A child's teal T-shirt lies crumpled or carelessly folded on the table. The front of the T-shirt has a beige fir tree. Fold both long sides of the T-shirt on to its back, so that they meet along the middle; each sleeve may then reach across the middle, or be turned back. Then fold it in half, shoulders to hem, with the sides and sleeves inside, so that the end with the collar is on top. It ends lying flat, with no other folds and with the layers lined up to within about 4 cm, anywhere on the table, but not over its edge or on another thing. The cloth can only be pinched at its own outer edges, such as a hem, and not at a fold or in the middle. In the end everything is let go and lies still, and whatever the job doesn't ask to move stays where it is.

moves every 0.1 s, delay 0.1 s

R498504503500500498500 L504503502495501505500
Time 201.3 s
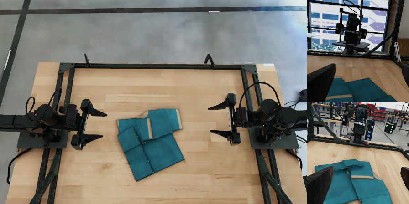C565 R559712332401512502500488599080 L462714327599493491491493401080

R496507506499500496500 L508506504490501510500
R493513510498500493493 L515510508482501517492
R491517513498500491493 L519513509476500522492
R490521516498500490490 L523516512472497527489
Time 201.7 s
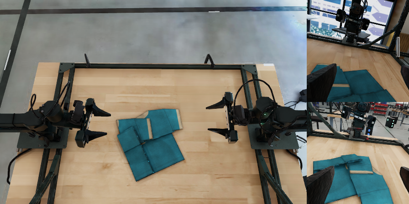C565 R557716335402519502500491600076 L466717330599508491493475403075

R489522518498500489494 L524517512470496529493
R488523519498500488490 L525517514470492530490
R488523518498500488493 L525518513470490531493
R488523518498501488490 L525518513473487531490
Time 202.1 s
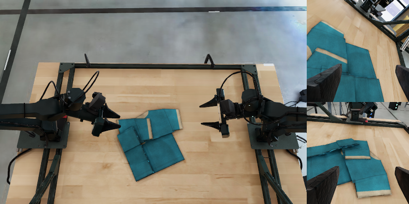C565 R552726343407536501499495600063 L477726336587548488525436427061

R488524518498501488494 L524518514474484531493
R488523519498501488491 L523518513476481532490
R489524519498500488494 L524517514477479532493
R489524518498501488490 L524517514480477532490
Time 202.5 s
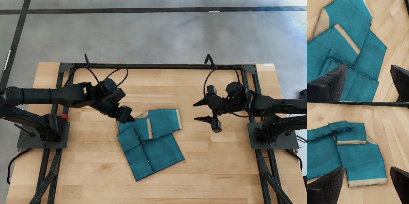C565 R548735350414551501500498600052 L486734341563577486568438461049

R488524518498501488493 L523517513482476532493
R488523518498501488490 L523517513485475531490
R489524519498501488494 L523518513487473531493
R489523517498501489492 L522517512491474530490
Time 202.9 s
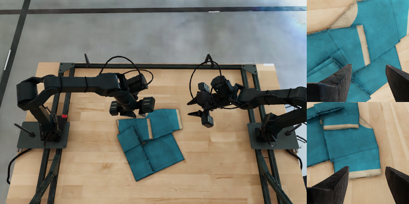C565 R544745357424565500501501600040 L495741347531594483595469502037

R490522516498501489495 L520516512493475529494
R493516512499501492494 L515512509496481521494
R495512509499500494500 L510508506498485515500
R498506505 L505504503500493508500
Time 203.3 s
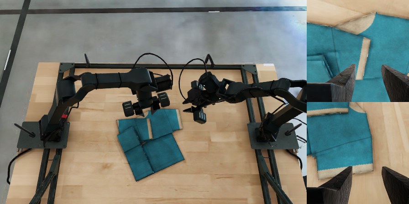C565 R541752362432573499502503600033 L502746350505598482595500530029

R499502502 L501501501500498503500
hold
hold
hold
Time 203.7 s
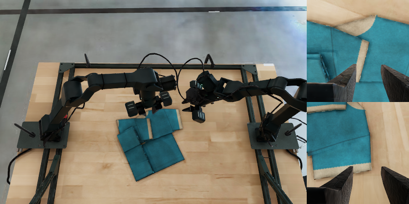C565 R541752363433574499502503600033 L502747351503598482595503532029

hold
R494506501500501501500 L499507499
R488512502501501502500 L500514499
R480521504501502503500 L501525498
R476528506500502503500 L501531497
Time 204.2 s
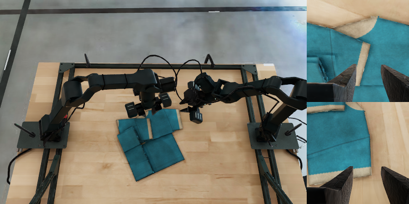C565 R537757363431572500503502600033 L502752351503598482595503532029

R477526505500502503500 L501530496
R482521504 L500527497500499500500
R489516502 L501518498
R493511501 L500513498
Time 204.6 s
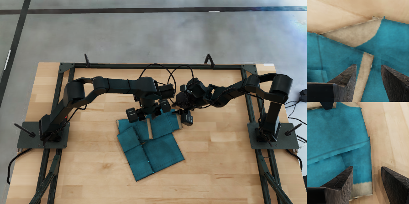C565 R529764364428569501504503600033 L502762349503598482595503532029

R499510501500501499468 L500506499500500500471
R502508501500501498468 L500503500500500500471
R505509503500502497479 L501501500500500500483
R505507500500501497488 L500502500500500501488
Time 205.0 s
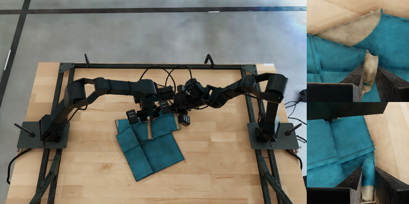C565 R526764364425567500503503600013 L502764349503598482595503532013

R505508500500501497488 L500501500500500500488
R505508500500501497489 L499502500500500500488
R505507500
R505508500
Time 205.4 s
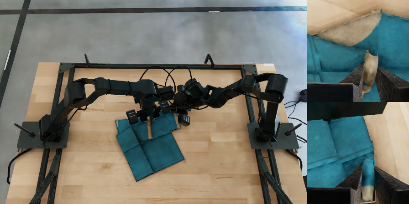C565 R526764364426567501503502600013 L502764349504598482595503532013

R505508500
R505507500
R505508500
R505508500
R505508500
R505507500
R505508500
R505508500
R505508500
R505507500
R505508500
R505507500 L499494499
R505506500 L498489500501500499490
R505504500 L496479499501500496490
R505503500 L494471497502500494490
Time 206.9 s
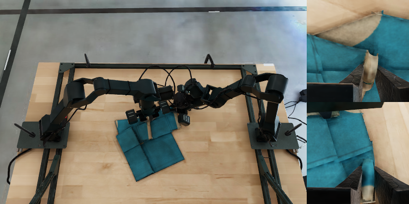C565 R526764365426567501504502600012 L500761349504598483595502532013

R505501500 L489466495503500491490
R506500500 L485464494503500489490
R506499500 L480464493504500487490
R506497500 L478464491505500485490
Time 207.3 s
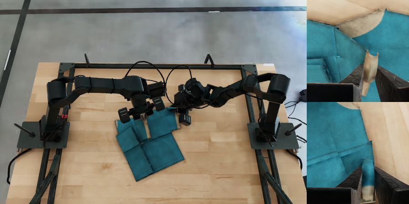C565 R528764365428570501504502600012 L495747346517598486594488532013

R506491501 L474468490506501482490
R507487501 L472470489507502479490
R509480499499500502490 L469477487510505477490
R512477496499499503490 L468481486514506477490
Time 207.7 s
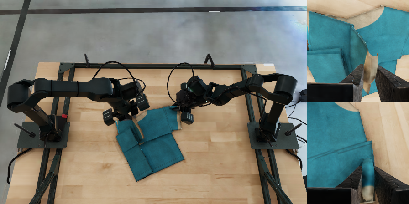C565 R531760365429570502505503600012 L485737343539592494589464528013

R516472488499499505490 L467490483521510479490
R519468483500498507490 L467494481528512480490
R521467478499498509490 L467499480533512483490
R522466475499498510490 L468500479536512485490
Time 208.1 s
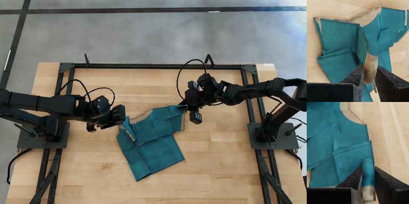C565 R538746359422563499502504600012 L470734334566574517575435493013

R523465474499498510490 L470498479537511487490
R523464474499498510490 L471497479537510488490
R522462473499498508490 L479486480533512490490
R522460471500499507490 L487477481529513492490
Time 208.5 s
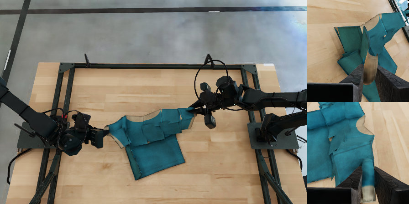C565 R545733351415553497500505600012 L461733327578551535562438452013

R522457469500499505490 L497466482525514495490
R523456468500499504490 L503459483522516496490
R522454468501499504490 L507454483521516497490
R521453466501499504490 L508453482520515496490
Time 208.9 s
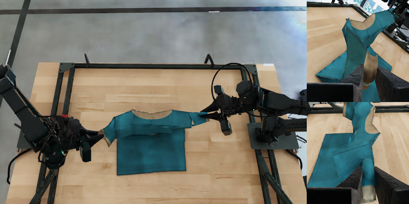C565 R554716338412547495497504600012 L460720320588534533545457422013

R519454464501500503490 L508453480517513496490
R517455464 L507454479515512498490
R514455462500501502490 L506454477513512499490
R512455461 L506454476510511499490
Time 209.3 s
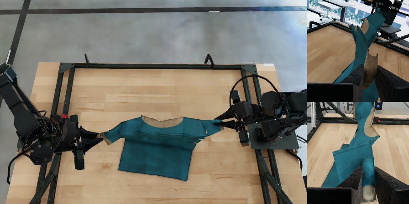C565 R560698324410544496496501600012 L463702312594524523528477407013

R511456460500502501490 L506454473509510499490
R510457460 L506454473508510499490
R508458458501502501490 L505456471508510499490
R507458457 L504457470508509499490
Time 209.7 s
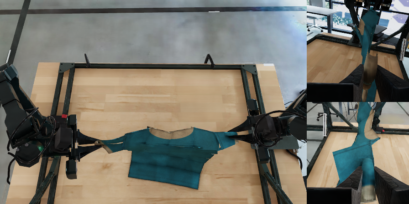C565 R565678304409542498497498600012 L466682300597521511513492401012

R505461454 L502460465506507499490
R503463452500502501490 L502462463505506499490
R501466451 L501464460504505499490
R500467451 L500465460503505499490
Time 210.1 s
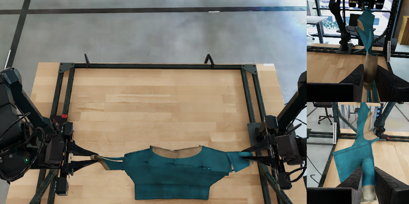C565 R567663285408540501500498600012 L468668284598520504504501400012

R499474454497500500490 L498472460501504500490
R498480458495499500490 L497477461
R498487468495499500490 L498485470
R499492477497499500490 L498489479499500499490
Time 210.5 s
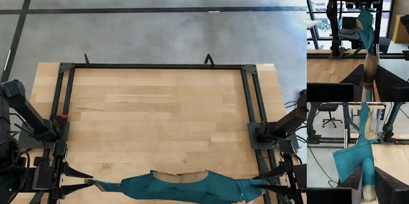C565 R566655269408540499499501600012 L467660270598521501500503400012

R499496489 L499494490
R500498496 L499495497
L499496501
L499497502
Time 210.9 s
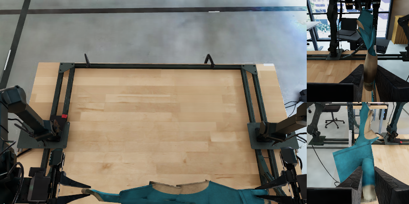C565 R566654265408540498498503600012 L467659266598520501500504400012

L499498502
L500498501
L500498501
hold
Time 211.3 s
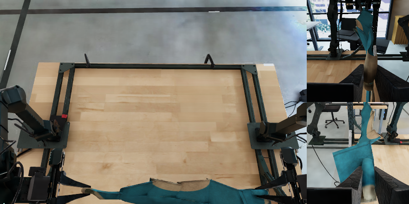C565 R566654265408540497498503600012 L467659266598520501500503400012

hold
hold
hold
hold
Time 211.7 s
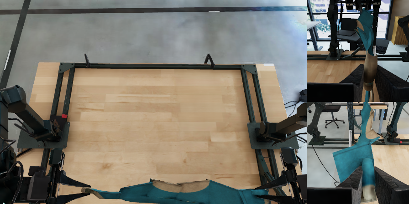C565 R566654265408540497498503600012 L467658266598520501500503400012

hold
hold
hold
hold
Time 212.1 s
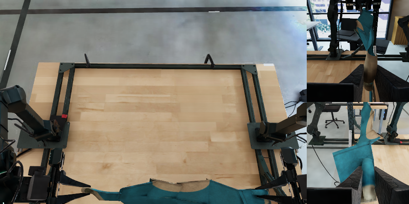C565 R566654265408540498498503600012 L467658266598520501500503400012

hold
hold
hold
hold
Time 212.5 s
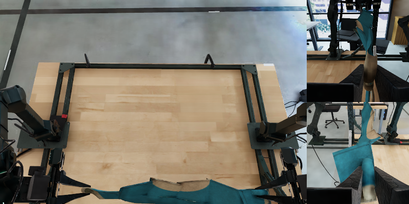C565 R566654265408540498498503600012 L467658266598520501500503400012

hold
hold
hold
hold
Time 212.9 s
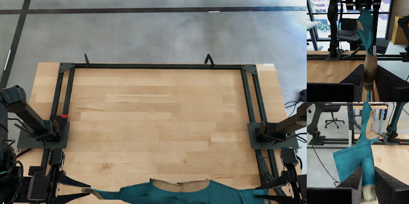C565 R566654265408540498498503600012 L467658266598520501500503400012

hold
hold
hold
hold
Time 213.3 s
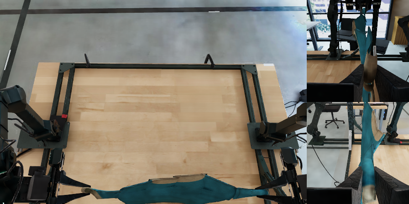C565 R566654265408540498498503600012 L467658266598520501500503400012

hold
hold
hold
hold
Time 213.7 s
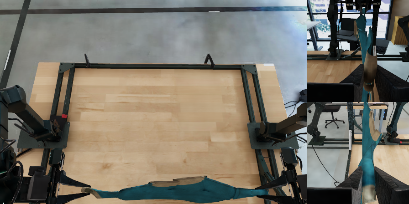C565 R566654265408540498498503600012 L467658266598520501500503400012

hold
hold
hold
hold
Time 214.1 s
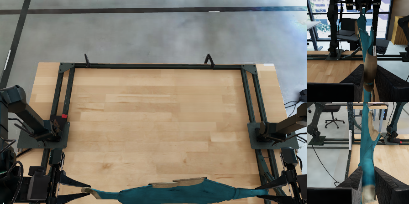C565 R566654265408540498498503600012 L467658266598520501500503400012

hold
hold
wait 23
R500501507 L500500507
R500501516502501500490 L499500515
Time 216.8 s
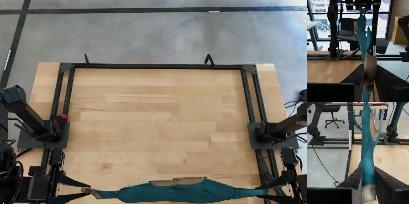C565 R566654265408540498498503600012 L467658266598520501500503400012

R500505526504502500490 L500505526
R501509534505502500490 L500509535
R501521539504501500490 L499520539498499500490
R501529541502501500490 L500529540497498500490
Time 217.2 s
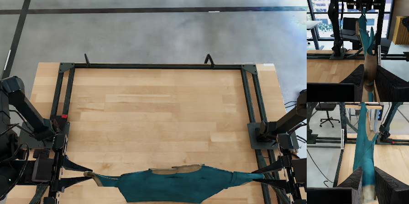C565 R566657276408540501501498600012 L467661278598520501501502400012

R500538540500501500490 L500538540496498501490
R500542539500502499490 L500541539496497501490
R500544539 L499544538496497500490
R501544539500501500490 L499544539496497500490
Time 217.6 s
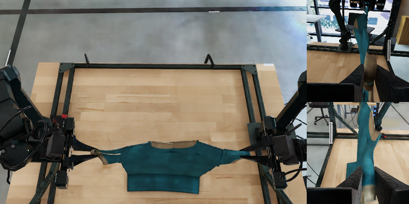C565 R566674295409541504503498600012 L466678296598521504505495400012

R501544539500501500490 L500544539495497500490
R500544539500502500490 L500543539495497501490
R500544539 L500543539494497501490
R500543539500502500490 L500543539494496501490
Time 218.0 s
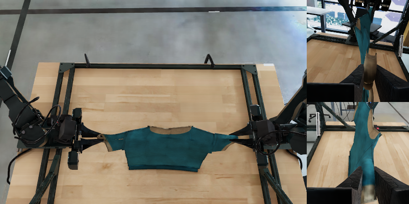C565 R566691312409541506506498600012 L466695312597522507510488401012

R501542539499502499490 L500544539493496501490
R501543540499502499490 L500543540493496501490
R500543540500502499490 L500542540493495501490
R500543539 L500542538492495502490
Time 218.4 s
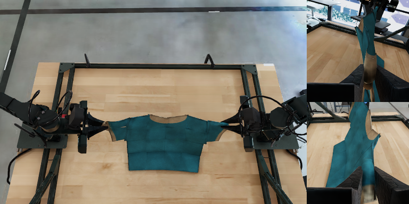C565 R566706327410543508509501600012 L466711327596524510516479404012

R500542540500502499490 L500542539491495502490
R500542540499503499490 L499541538490495503490
R500543540499504498490 L500539536487493505490
R500543539499504498490 L500538536484491507490
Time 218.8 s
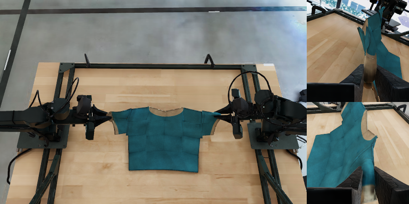C565 R567723343411544511514503599012 L465727342595529514524466409012

R500542539499504497490 L500537535481489509490
R500543539498504497490 L500536534480488510490
R500543540498505496490 L501535534479486510490
R500542539499506496490 L501534535478485510490
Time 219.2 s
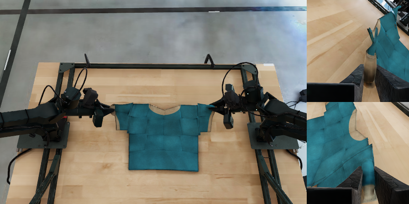C565 R567741359414549515521506598012 L465742356587545520543448426012

R500538538499506493490 L502529534475487512490
R500534537498506491490 L502526535471488513490
R499529534498505489490 L503520534469489515490
R499525532498505488490 L503516532468491516490
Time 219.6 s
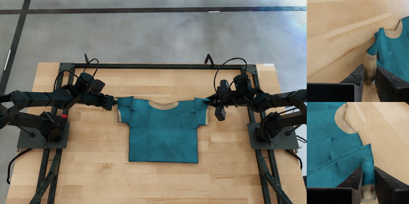C565 R567755373421558521530506595012 L465754370574566514565436458012

R499517524498504490490 L502510524474493513490
R500512517499503493490 L501507518481495510490
R500506508500502497517 L500504508491498505516
R500502503500501499517 L499502503497499502516
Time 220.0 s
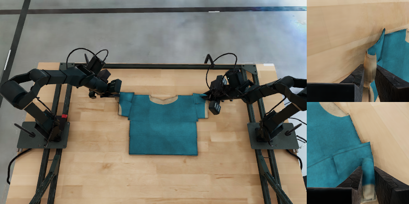C565 R567762381430567523535504594012 L466757379562578497577438486012

R500500500499500500514 L499502499499500501513
hold
hold
hold
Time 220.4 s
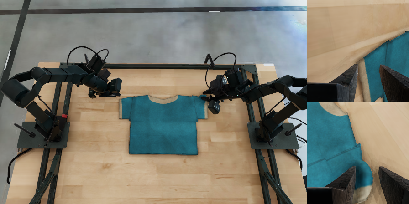C565 R567762382430568523535504594027 L465758379561579496578439488026

hold
hold
hold
hold
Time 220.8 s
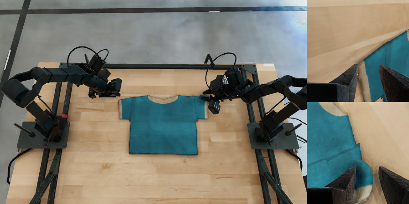C565 R567762382430568523535504594027 L465758379561579496578439488026

hold
hold
R503493498 L498493500501501500500
R506486497 L495486501
R506478496500498498500 L497478501507506500500
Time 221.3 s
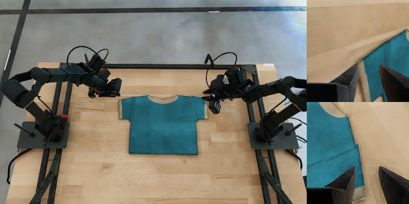C565 R567760381430568523535504593027 L465757379561579495578439487026

R504474496500497496500 L499475501511511501500
R496474498500495494500 L508477500518519501500
R488476499499494493500 L515482501522524502500
R483479500499492492500 L522487500526528502500
